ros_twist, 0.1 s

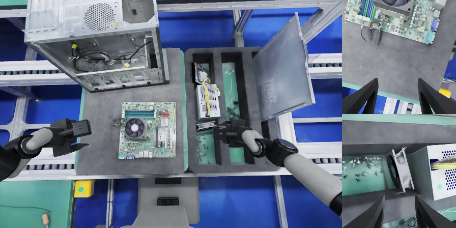R 361 -233 57, 27 46 -85, 96 -9 26, 37. L 323 265 169, 9 -33 -94, -97 -26 0, 49. Base. Camera 260 -39 770, 23 1 -97, -1 -100 -1

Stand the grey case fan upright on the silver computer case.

right_twist: {linear: {x: 0.003, y: 0.055, z: -0.051}, angular: {x: 0.07, y: 0.01, z: 0.05}}
right_gripper: {position: 0.037}
left_twist: {linear: {x: 0.000, y: 0.000, z: 0.000}, angular: {x: 0.00, y: 0.00, z: 0.00}}
left_gripper: {position: 0.050}
cmd_vel: {linear: {x: 0.000, y: 0.000}, angular: {z: 0.00}}
